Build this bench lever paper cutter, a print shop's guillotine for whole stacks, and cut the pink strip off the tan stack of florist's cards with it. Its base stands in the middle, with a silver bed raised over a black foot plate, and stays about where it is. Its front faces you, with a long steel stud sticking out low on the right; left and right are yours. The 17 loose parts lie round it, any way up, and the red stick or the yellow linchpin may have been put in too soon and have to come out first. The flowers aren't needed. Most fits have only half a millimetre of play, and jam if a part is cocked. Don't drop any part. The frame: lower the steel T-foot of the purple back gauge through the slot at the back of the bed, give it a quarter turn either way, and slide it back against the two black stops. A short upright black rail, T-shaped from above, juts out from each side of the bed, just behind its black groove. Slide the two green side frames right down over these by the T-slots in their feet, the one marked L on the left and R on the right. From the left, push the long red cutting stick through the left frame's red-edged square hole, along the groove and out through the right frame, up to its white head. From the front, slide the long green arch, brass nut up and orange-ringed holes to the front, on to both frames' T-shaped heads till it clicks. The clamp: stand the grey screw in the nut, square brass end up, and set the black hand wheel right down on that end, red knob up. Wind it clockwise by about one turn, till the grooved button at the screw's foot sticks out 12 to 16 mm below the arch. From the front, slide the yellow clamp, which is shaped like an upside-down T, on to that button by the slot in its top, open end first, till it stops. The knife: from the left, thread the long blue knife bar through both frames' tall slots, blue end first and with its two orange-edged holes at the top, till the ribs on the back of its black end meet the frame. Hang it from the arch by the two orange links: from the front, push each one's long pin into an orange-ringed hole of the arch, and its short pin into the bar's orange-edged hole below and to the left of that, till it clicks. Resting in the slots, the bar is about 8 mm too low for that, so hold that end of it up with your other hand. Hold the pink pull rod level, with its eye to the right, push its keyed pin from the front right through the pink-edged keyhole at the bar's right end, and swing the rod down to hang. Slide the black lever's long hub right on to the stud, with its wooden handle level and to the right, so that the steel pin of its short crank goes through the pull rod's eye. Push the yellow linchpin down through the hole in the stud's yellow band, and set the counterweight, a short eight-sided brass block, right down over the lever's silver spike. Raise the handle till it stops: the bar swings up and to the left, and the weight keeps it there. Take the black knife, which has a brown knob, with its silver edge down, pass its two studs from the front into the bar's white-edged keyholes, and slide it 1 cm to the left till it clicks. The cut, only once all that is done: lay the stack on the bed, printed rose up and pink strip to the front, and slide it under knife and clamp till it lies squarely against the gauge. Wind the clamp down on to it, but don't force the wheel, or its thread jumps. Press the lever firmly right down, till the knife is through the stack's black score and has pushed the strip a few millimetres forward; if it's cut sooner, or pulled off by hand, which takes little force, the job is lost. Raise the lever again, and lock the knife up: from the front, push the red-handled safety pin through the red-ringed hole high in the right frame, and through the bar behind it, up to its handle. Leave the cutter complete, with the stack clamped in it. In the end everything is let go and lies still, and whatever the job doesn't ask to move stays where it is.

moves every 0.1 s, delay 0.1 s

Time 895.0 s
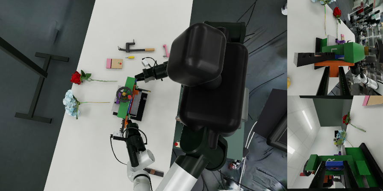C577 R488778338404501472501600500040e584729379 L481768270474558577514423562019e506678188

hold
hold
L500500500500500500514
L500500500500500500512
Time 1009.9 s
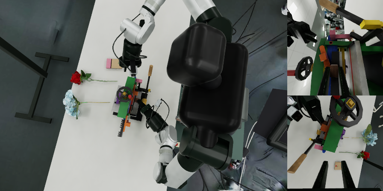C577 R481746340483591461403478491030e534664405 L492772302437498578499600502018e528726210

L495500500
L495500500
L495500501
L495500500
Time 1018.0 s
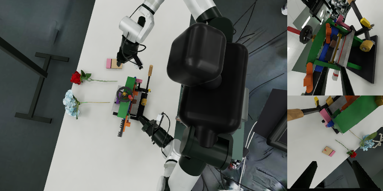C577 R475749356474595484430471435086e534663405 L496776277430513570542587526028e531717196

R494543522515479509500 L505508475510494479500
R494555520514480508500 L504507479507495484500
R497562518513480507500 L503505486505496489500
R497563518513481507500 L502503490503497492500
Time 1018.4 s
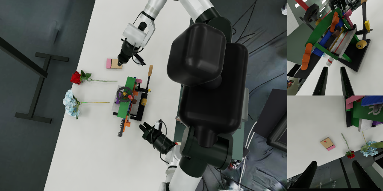C577 R470766366463593495458479412086e532671404 L498779267430523567561567541028e532712191

R498562517512482506500 L501501495502499496500
R498560516512482506500e505548490 L500501498
R499550513510485505500e508544491
R502543510507490504500
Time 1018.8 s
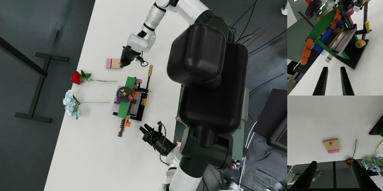C577 R467789374454589501485494401086e532687400 L499780266430526567564563543028e532710190

R499529506505492503500
R500520503503495501500
R499509500501497501500
R501504499
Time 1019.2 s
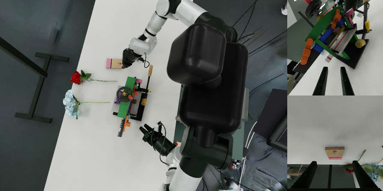C577 R467800377450587502495500400086e533696397 L499780265430526567564563543028e532710190

hold
hold
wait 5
R495509500
R490518500
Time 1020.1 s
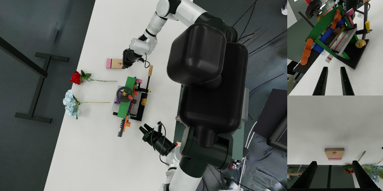C577 R467801377450586502496500400086e533698396 L499780266430526567564563543028e532710190

R489525499
R488527499
R491520499
R494513499
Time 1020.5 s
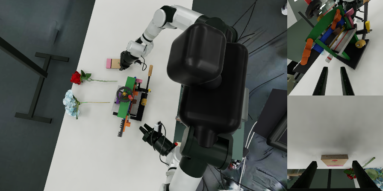C577 R462810377450586502495499400086e530704389 L499780266430526567564563543028e532710190

R497507500
R499502500
R500500500501500500460
R500500500501500500460
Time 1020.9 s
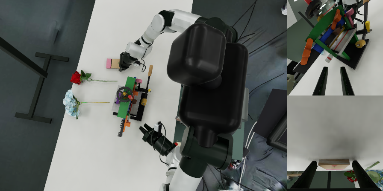C577 R461812377450586502496500400080e529706385 L499780266430526567564563543028e532710190

R500500500500500500460
R500500500500500499460
R501500500500500499460
R501500500500499500460e503502502
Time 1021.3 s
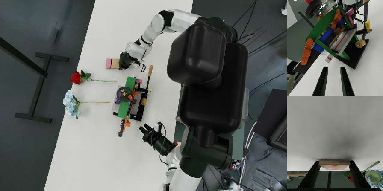C577 R460812377450587502495500400070e529706385 L499780266430526567564563543028e532710190

R501493500
R501485502
R501474503
R502467503
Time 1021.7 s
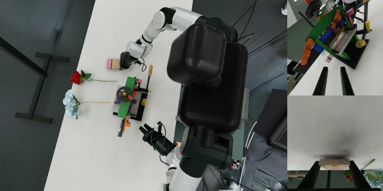C577 R462809376451587501496499400070e530704388 L499780266430526567564563543028e532710190

R502472504
R500479504
R499489502
R498495502
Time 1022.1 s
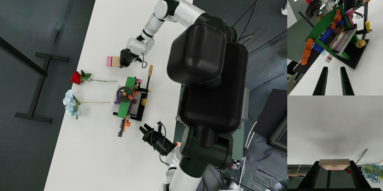C577 R463800376450587501496499400070e531697395 L499780266430526567564563543028e532710190

R499498502
R499498502
R499498502
R499498502
R499498502
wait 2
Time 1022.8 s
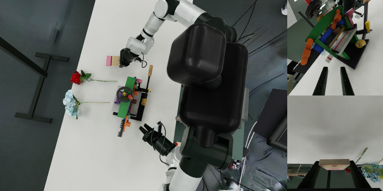C577 R463799376450587501496499400070e531696396 L499780266430526567564563543028e532710190

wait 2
R500498497496502500490
R500497495492505501490
R501493491484508502490
R503490487478511501490
R504486487474513501490
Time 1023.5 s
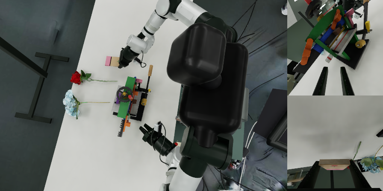C577 R462796373448585491487482402070e534696398 L499780266430526567564563543028e532710190

R503484486473514501490
R505483487473514500490
R506482485472513500490
R507480485472512499490
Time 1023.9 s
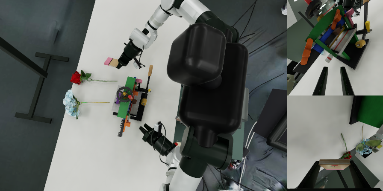C577 R463789366443576469470446422070e539694403 L499780266430526567564563543028e532710190

R508479486472512498490
R508477486472511498490
R509477486471511498490
R510475486471510497490
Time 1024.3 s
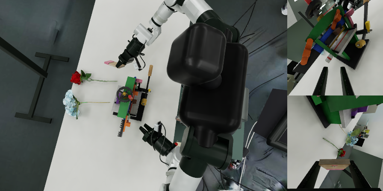C577 R465778360437560451458420457070e543692406 L499780266430526567564563543028e532710190

R511475486471509496490e504494504
R511473487471508496490e503494504
R510472486471507496490
R510470486471506497490
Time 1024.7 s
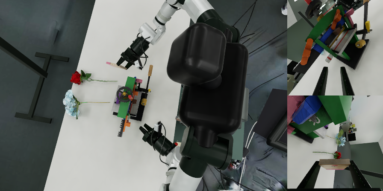C577 R468767354432538438450413501070e546691408 L499780266430526567564563543028e532710190

R513471487470505496490
R514470488470504495490
R514470488470504495490
R514469489470503496490 L501493504504501498540
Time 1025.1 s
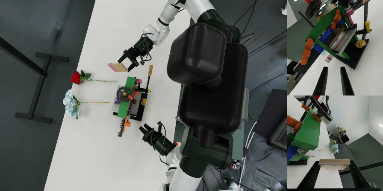C577 R472753348428513431447426541070e549691409 L499780266430526567564563543028e531710190

R514467490470502496490 L502487508508502495540
R515467490469501496490 L504475514514505491540
R517468490469500496490 L506465519520507488523
R518471489469498495490 L507459523524508486511
